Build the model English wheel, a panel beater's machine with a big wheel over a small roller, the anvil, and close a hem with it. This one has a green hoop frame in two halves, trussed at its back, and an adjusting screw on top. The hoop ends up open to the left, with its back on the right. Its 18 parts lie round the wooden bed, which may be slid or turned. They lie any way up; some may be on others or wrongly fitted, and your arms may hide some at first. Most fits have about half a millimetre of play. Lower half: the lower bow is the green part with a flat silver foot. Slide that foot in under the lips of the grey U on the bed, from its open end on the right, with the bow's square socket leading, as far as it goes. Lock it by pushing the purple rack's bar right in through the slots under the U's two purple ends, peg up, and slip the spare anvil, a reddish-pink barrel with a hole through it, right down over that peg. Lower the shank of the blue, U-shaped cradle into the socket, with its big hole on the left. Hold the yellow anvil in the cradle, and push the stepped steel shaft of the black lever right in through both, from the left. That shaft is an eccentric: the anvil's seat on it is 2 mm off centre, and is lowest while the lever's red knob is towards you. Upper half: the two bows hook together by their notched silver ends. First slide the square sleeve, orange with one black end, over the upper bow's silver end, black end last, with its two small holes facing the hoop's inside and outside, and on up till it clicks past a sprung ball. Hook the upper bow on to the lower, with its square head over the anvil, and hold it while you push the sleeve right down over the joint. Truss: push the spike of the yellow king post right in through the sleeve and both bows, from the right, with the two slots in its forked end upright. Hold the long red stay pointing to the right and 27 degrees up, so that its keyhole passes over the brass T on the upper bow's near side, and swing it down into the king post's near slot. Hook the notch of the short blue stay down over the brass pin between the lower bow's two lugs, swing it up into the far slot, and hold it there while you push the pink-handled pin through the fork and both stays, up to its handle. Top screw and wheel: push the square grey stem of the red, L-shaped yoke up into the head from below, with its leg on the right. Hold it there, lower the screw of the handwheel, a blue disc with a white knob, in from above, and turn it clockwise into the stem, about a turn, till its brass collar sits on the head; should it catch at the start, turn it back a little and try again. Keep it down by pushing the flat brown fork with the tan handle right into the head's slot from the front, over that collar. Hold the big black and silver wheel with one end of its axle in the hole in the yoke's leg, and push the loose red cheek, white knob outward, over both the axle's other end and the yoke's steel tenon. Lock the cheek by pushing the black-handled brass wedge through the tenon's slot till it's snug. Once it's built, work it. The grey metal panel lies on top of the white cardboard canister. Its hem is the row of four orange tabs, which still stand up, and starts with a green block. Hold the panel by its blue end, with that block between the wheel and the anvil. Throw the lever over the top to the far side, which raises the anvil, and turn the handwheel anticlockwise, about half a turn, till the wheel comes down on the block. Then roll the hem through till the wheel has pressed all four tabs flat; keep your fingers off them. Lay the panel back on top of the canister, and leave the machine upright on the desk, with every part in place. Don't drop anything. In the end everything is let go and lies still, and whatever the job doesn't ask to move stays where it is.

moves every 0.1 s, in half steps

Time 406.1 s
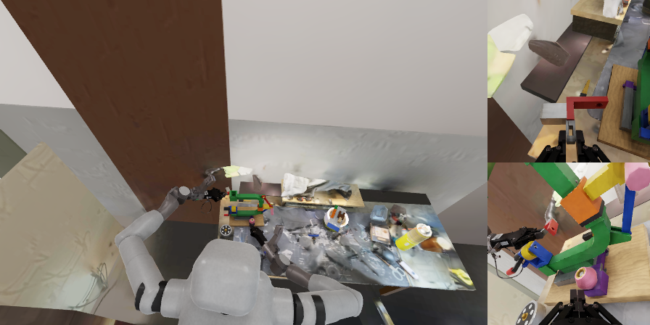C549 R517785385448514584567568530000e605737285 L479775426581550531536499407012e392716335

R497492468
R500482463
R500478459
R509466455
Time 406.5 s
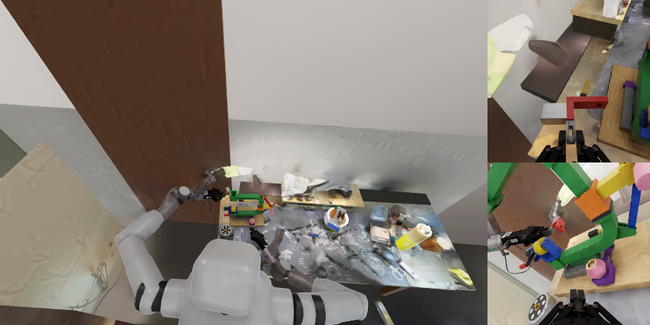C549 R517780377448514584567568530000e609733282 L479775426581550531536499407012e392716335

R519454453
R526448454497498499540
R526448454497498499540
R515470474500500500540
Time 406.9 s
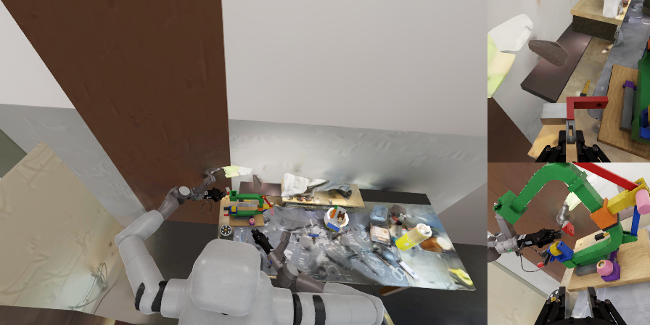C549 R521770369448514584567568530034e615723277 L479775426581550531536499407012e392716335

R504492490500500500540
R501502497500500500529
R501502497500500500516
hold
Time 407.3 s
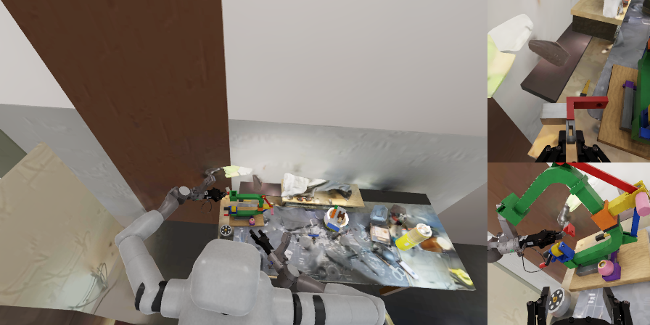C549 R522769369448514584567568530069e616722277 L479775426581550531536499407012e392716335

hold
hold
R508506499498500496500e504492498
R535518500494500485500e513472495
R571532503487502475500e523446488
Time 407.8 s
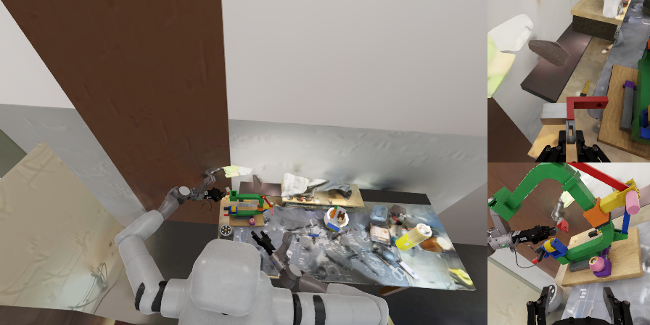C549 R526773368449521583571565527069e618717276 L479775426581550531536499407012e392716335

R606534505481506467500e530420483
R635532501478508459500e529400477
R654522495478508453500e523388468
R666512486475512452500e515384463
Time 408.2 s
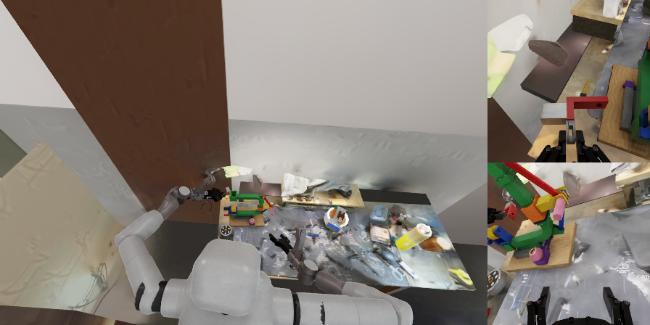C549 R554780367464549579589544513069e623698271 L479775426581550531536499407012e392716335

R666498477476514454500e502386460
R653486472478514459500e494394461
R632482468481512465500e488408466
R600482468484510472500e486430473
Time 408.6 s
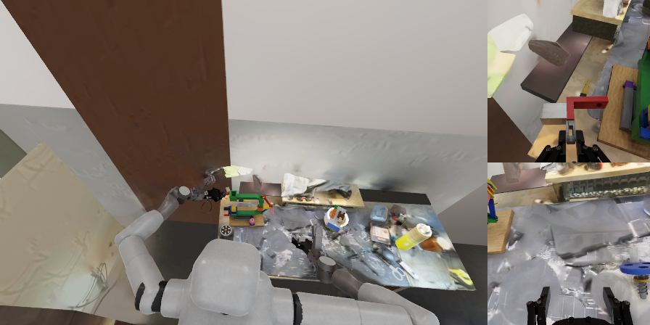C549 R584779360487568572598519499069e622679264 L479775426581550531536499407012e392716335

R560484483491506484500e490458482
R522490495498502494500e495484493
R504496500
hold
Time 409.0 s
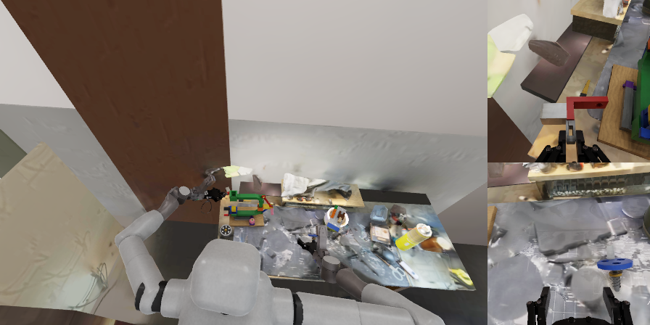C549 R589778359492571570599514497069e621674262 L479775426581550531536499407012e392716335

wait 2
R532506508501496491500e502500504
R596520522501490476500e501500508
R618524522497490473500e502500510
R571514509498496486500e501500506
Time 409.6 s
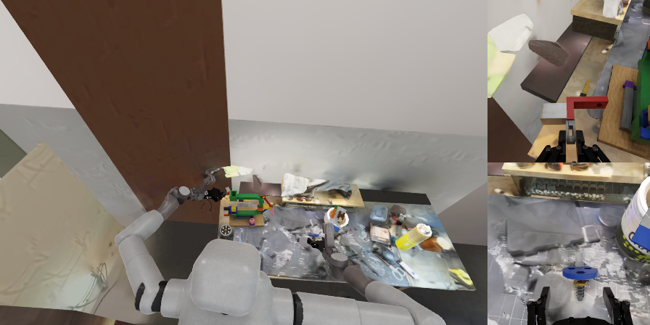C549 R604780362497571570600501503069e621674263 L479775426581550531536499407012e392716335

R518504501
R499504498
R501504497
R501504497
R501504497
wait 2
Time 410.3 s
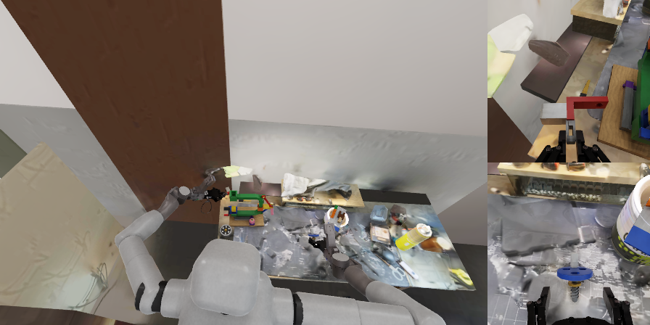C549 R605781362497571570600500503069e621674263 L479775426581550531536499407012e392716335

hold
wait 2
R499508507
R497514514
R500516520
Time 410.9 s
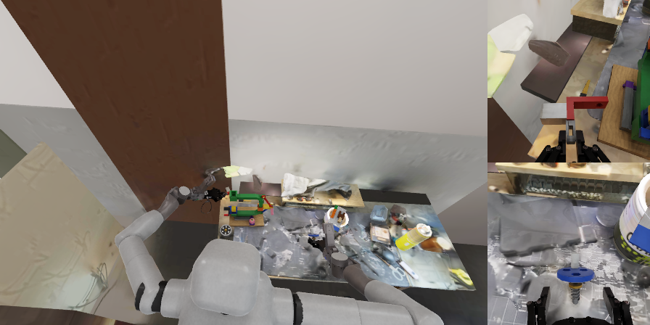C549 R605783364497572570600500504069e622677264 L479775426581550531536499407012e392716335

R500516522
R500518520
R498518520
R500518520
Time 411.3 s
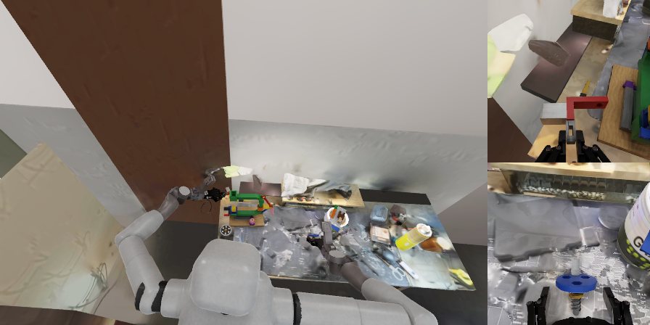C549 R605787368497572570600500504069e623683266 L479775426581550531536499407012e392716335

R500516522
R500516522
R499514522
R500506515502500499494
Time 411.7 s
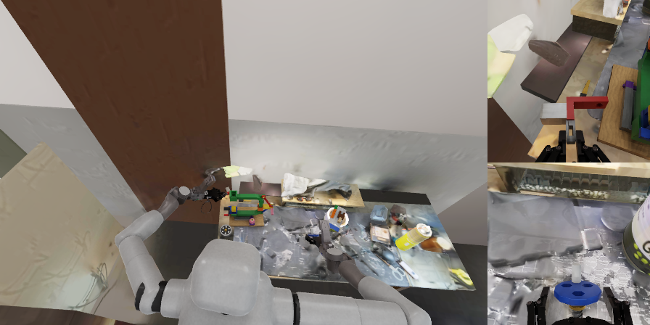C549 R605791371497572570600500504068e623688268 L479775426581550531536499407012e392716335

R501500506502500499494
R502496504
hold
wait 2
R501498502500500500493
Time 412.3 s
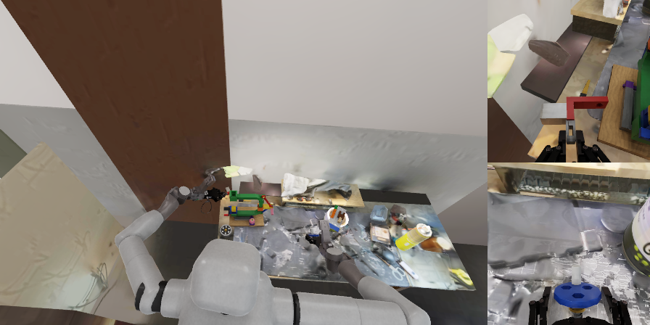C549 R605791371497571570600500504063e623689268 L479775426581550531536499407012e392716335

R501498502501500502493
R501498502501500502495
hold
hold
hold
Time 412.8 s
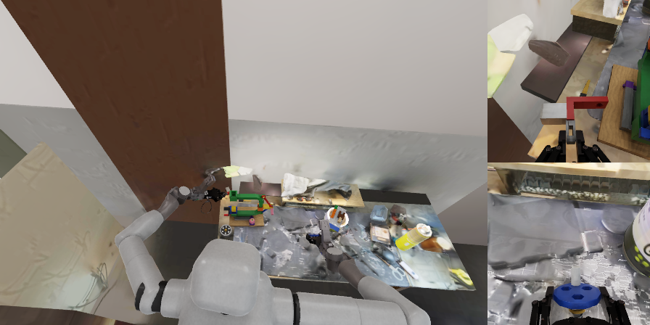C549 R605790372497571570600501504058e623689268 L479775426581550531536499407012e392716335

R500500500500500500485
R500500500500500500485
R500500500500500500486
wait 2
R500496500
R500492500
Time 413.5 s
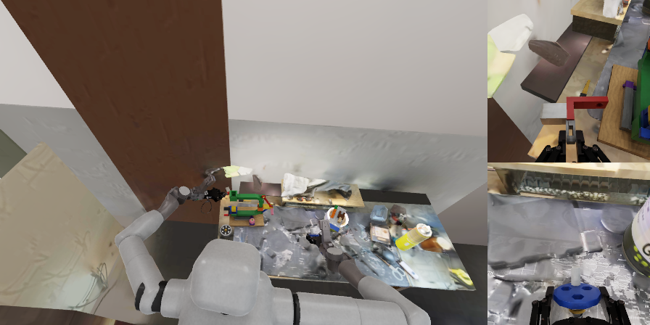C549 R605790371497571570600501504058e623688268 L479775426581550531536499407012e392716335

R500474500
R499458503
R500448504
R497448503
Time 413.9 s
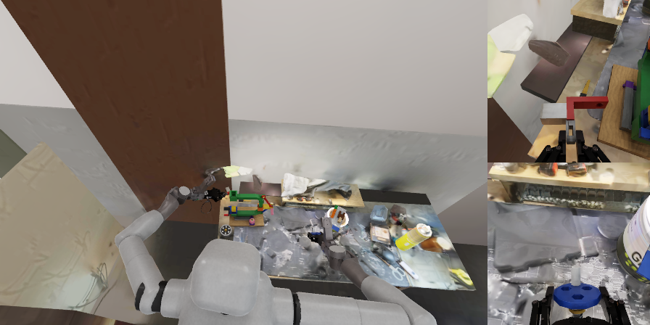C549 R605783371497572570600501503058e623683266 L479775426581550531536499407012e392716335

R497450503
R497450503
R499468503
R499488503
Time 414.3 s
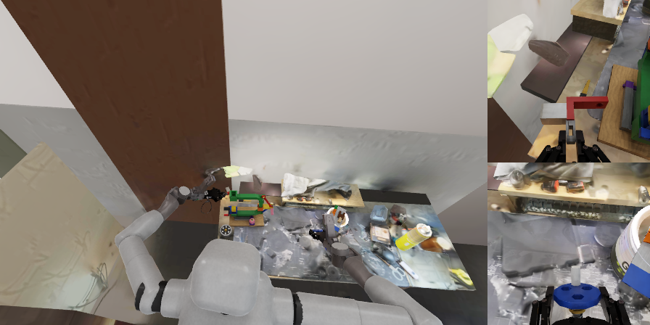C549 R605775372497571570600500504058e622678264 L479775426581550531536499407012e392715335

hold
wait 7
L497492493509506501490
L494482485519512498490
L485472476526516495490
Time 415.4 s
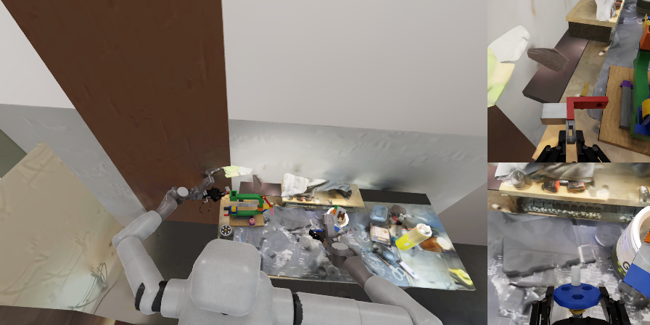C549 R605775372497571570600501504058e622678264 L478771425583546531531508405012e389715333

L478470468529518496490
L473466466531516496490
L473462466532516493490
L474462465533514490490
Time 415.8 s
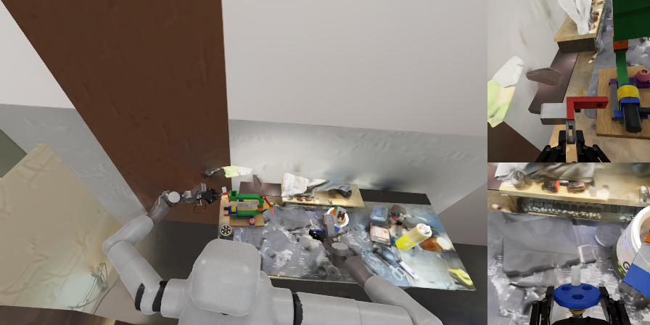C549 R605775372497571570600501504058e622678264 L473763419589535530520530407012e383714327

L474464465533512490490
L478466464533510490490
L481466465533508490490
L484470463533506490490
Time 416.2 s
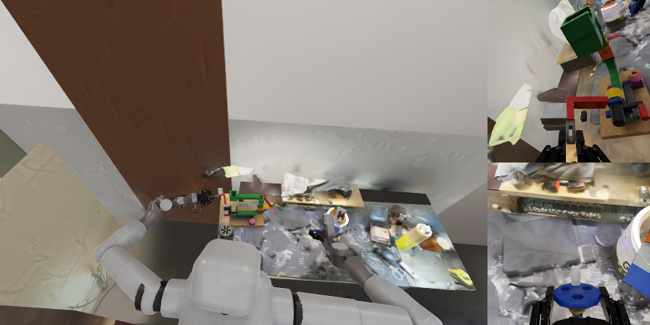C549 R605775372497571570600501504058e622678264 L469755412593521531517552416012e378713321

L487472464533506490490
L491476463533504490490
L494478466535502490490
L500482463535502490490
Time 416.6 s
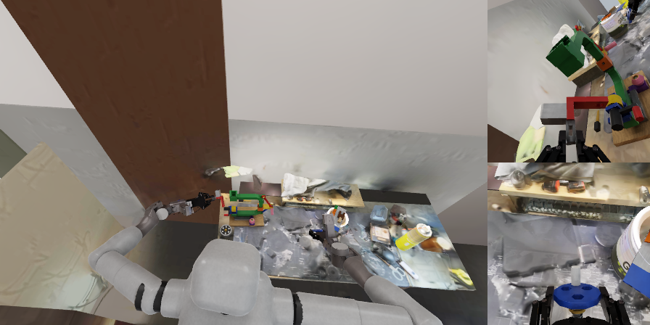C549 R605775372497571570600501504058e622678264 L467749405594506532519571432012e375714316

L502484464533500490490
L508486464534498492490
L513490464534496494490
L520494465533494497490
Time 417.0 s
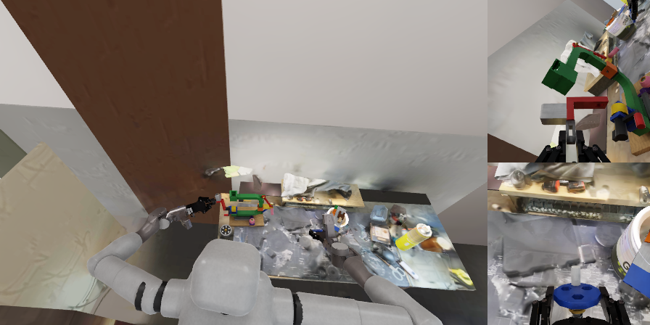C549 R605775372497571570600501504058e622678264 L469746398594493534523586454012e374717312

L523498468532492499490
L530504468532490504490
L535508470533488506490
L542512471529488512490
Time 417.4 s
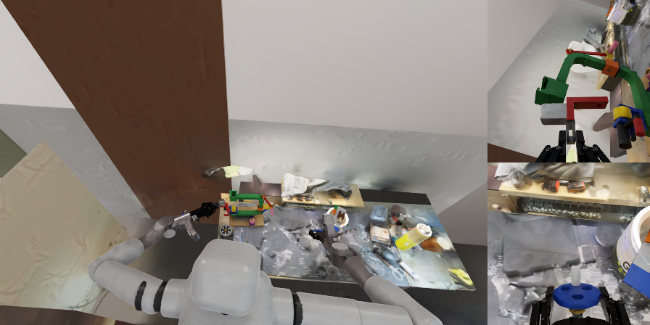C549 R605775372497571570600501504058e622678264 L475748393591489540521596479012e374720309

L544516477523488514490
L533508481514492507490
L528510488509494507490
L527512491509494511490
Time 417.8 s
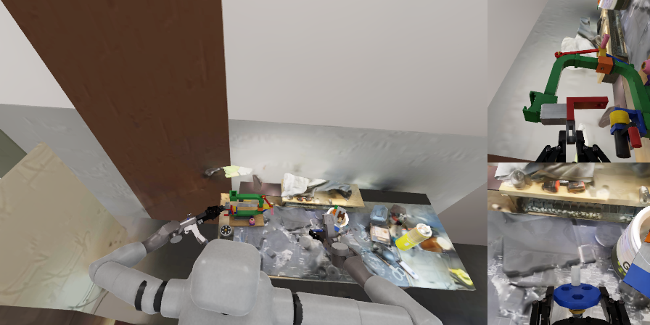C549 R605775372497571570600501504058e622678264 L481750391589491545513599492012e374721308

L527512491507496512490
L522510491506496508490
L518510492503496507490
L512508493
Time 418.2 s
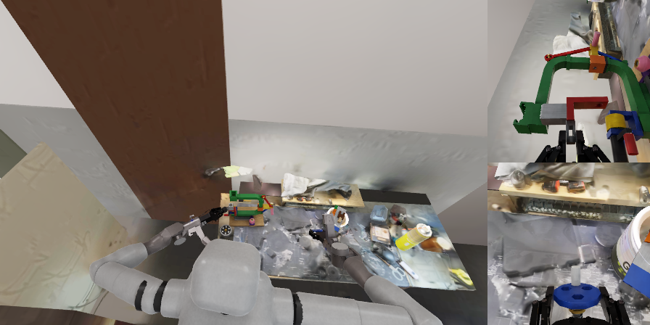C549 R605775372497571570600501504058e622678264 L484751390588495548507600496012e375722308

L512506497503498507490
L513508501503494512490
L516506502503494512490
L511502500504498509490
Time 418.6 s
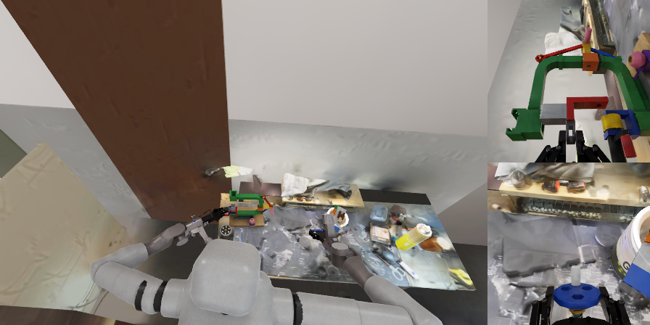C549 R605775372497571570600501504058e622678264 L487753391586501551500600499012e375722308

L506500499
hold
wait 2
L501502502
L502502504
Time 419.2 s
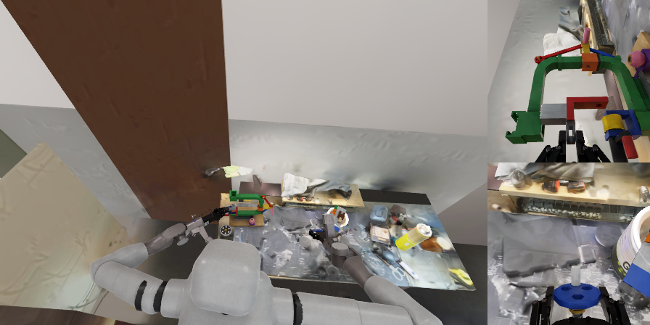C549 R605775372497571570600501504058e622678264 L487753391586502551498600499012e375721308

L499504509
L499504513
L499502513
L501500513
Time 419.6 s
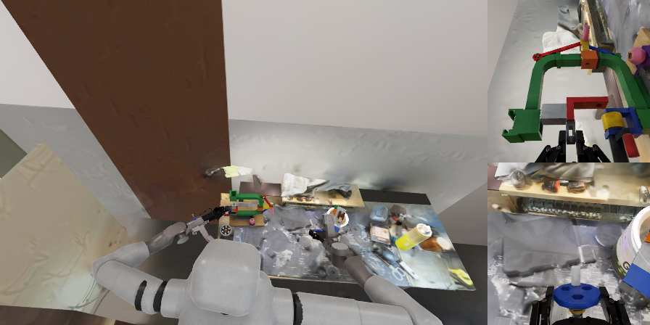C549 R605775372497571570600501504058e622678264 L487753393586502550498600499012e375722309

L500500515
L499500513
L498498516
L498498516
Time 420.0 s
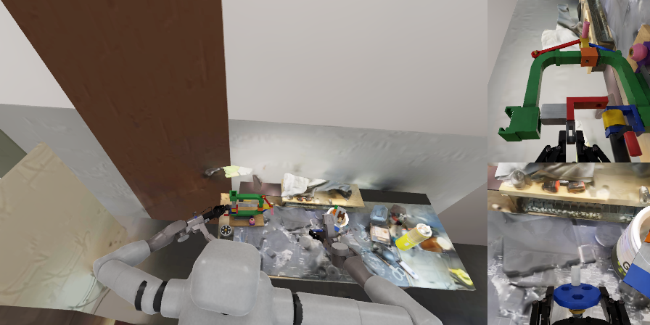C549 R605775372497571570600501504058e622678264 L487753395586502550498600499012e376723310

L498498516
L500498515
L498498516
L497498514
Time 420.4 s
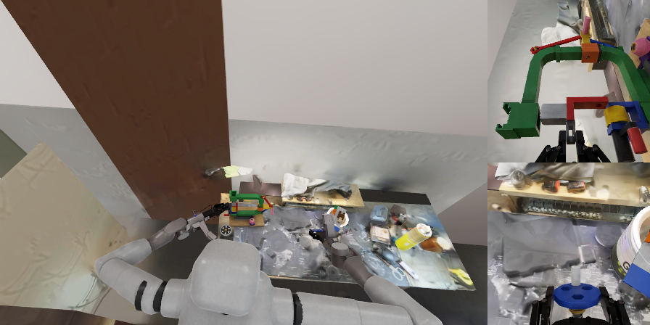C549 R605775372497571570600501504058e622678264 L487753398586502550498600499012e377723312

L498498516
L498496516
L497494514
L499496509
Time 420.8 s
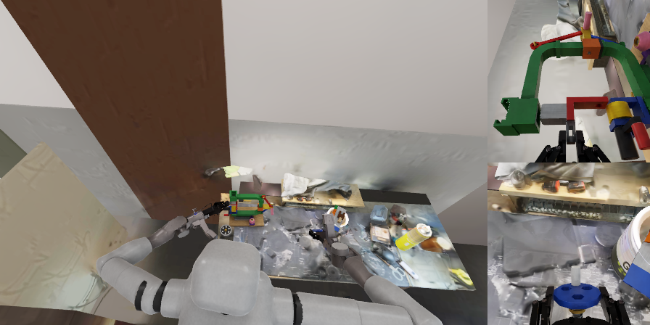C549 R605775372497571570600501504058e622678264 L487753400586502550498600499012e378723313

L500498504
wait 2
L499496503
L499494503
L501492502
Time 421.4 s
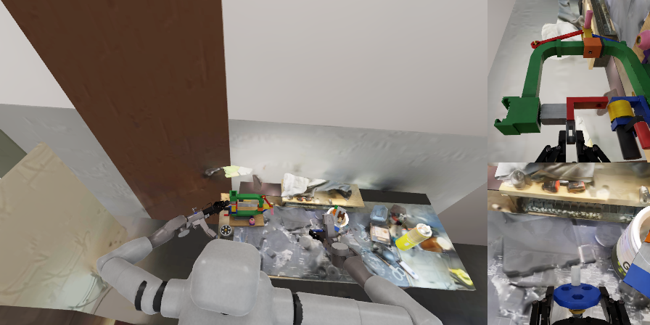C549 R605775372497571570600501504058e622678264 L487752401586502551498600499012e378723313

L500492500
L500488500
L498486501
L500482500
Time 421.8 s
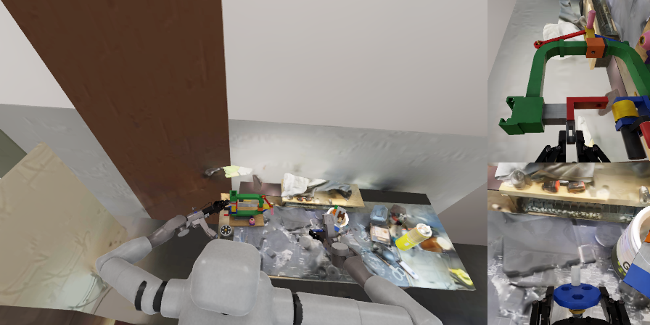C549 R605775372497571570600501504058e622678264 L487751401586502550498600499012e377723313

L500482500
L500486500
L500486500
L500484500
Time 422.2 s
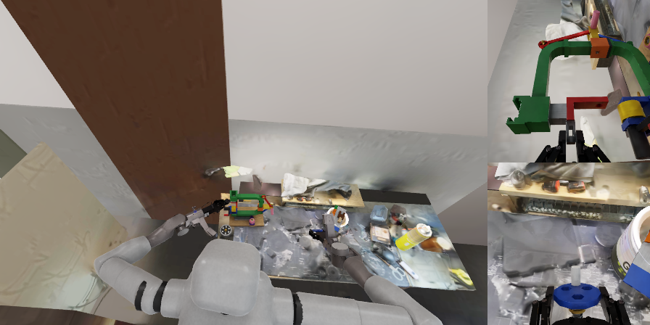C549 R605775372497571570600501504058e622678264 L487748401586502550498600499012e377722312

L500484500
L500486500
L499482503
L499482503
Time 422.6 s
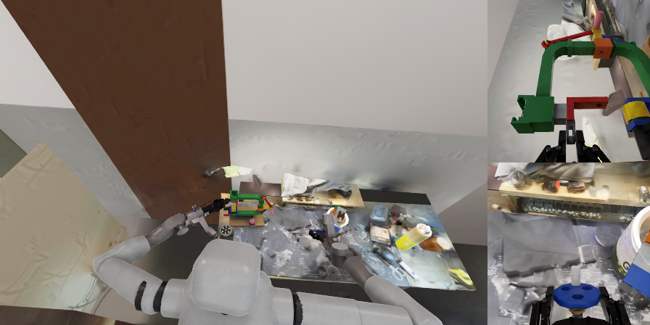C549 R605775372497571570600501504058e622678264 L487746401586502550498600499012e376721312

L499482503
L500484500
L500486500
L500492500
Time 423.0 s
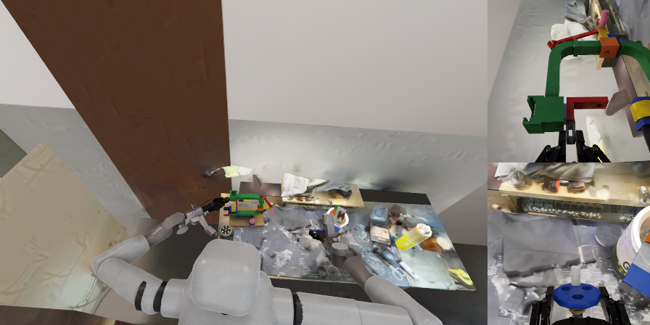C549 R605775372497571570600501504058e622678264 L487744401586502550498600499012e376720312

hold
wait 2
L500494500
L500490500
L500492500
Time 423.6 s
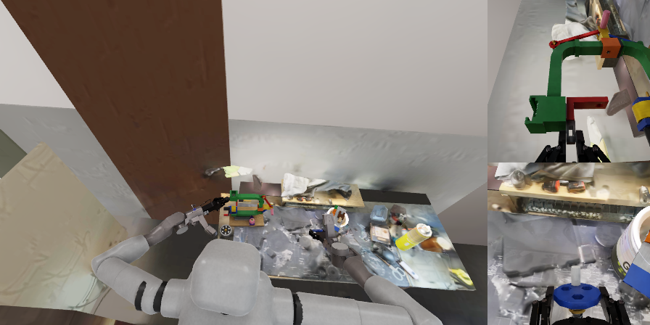C549 R605775372497571570600501504058e622677263 L487743401586502550498600499012e376720312

L500496500
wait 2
R500460500
R500420500
R504394505
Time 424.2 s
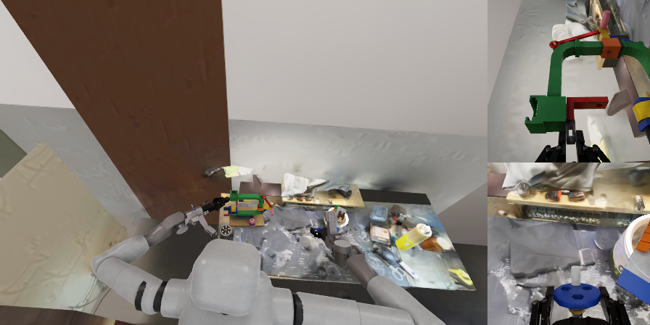C549 R605766371496572569600502504058e620672260 L487743401586502550498600499012e376720312

R503396503
R503396503
R504394505
R504394505e482494453
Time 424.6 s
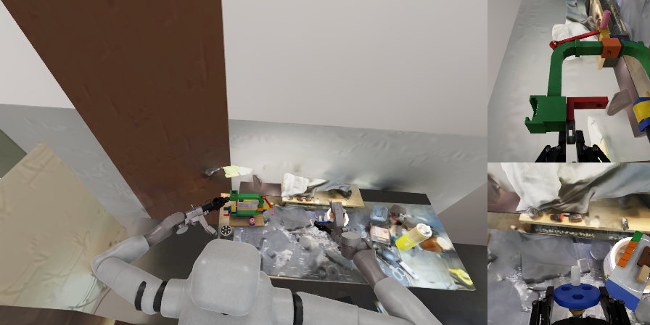C549 R605746371496572569600501504058e615663253 L487743401586502550498600499012e376720312

R504396505e489510453
R499432507
R502470506
hold
